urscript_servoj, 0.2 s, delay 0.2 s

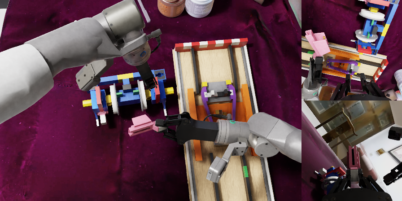R joints 77 41 -129 -82 -16 -45 -47, 367 6 199, 4 100 5, 45 -7 89, 14. L joints -123 13 131 -77 85 -55 39, 460 35 256, -2 -19 -98, 90 43 -10, 21. Camera 126 13 1113, 32 2 -95, 6 -100 0
servoj([1.3370, 0.7189, -2.2470, -1.4361, -0.2821, -0.7934, -0.8128]) # right
rq_move(206) # right
servoj([-2.1381, 0.2329, 2.2926, -1.3433, 1.4758, -0.9634, 0.6759]) # left
rq_move(181) # left

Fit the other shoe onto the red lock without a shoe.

servoj([1.2588, 0.7606, -2.2181, -1.4986, -0.1634, -0.7304, -0.7626]) # right
rq_move(255) # right
servoj([-2.0231, 0.2151, 2.3200, -1.2963, 1.5767, -0.7928, 0.6683]) # left
